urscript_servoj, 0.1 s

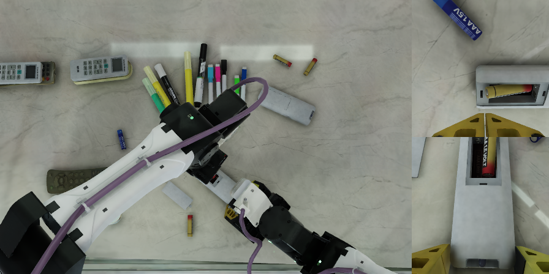R joints 56 84 13 30 4 4, 186 -59 14, 48 57 -67, 77 -64 1, 44. L joints -47 116 89 -63 0 -8, 261 27 61, -2 0 -100, -62 -78 1, 0. Camera 151 -1 847, 20 1 -98, 0 -100 -1
servoj([0.9732, 1.4617, 0.2185, 0.5191, 0.0688, 0.0649]) # right
rq_move(134) # right
servoj([-0.8179, 2.0272, 1.5614, -1.1041, 0.0002, -0.1464]) # left
rq_move(255) # left

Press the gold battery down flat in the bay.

rq_move(162) # right
servoj([-0.8037, 2.0272, 1.5104, -1.0541, -0.0009, -0.1010]) # left
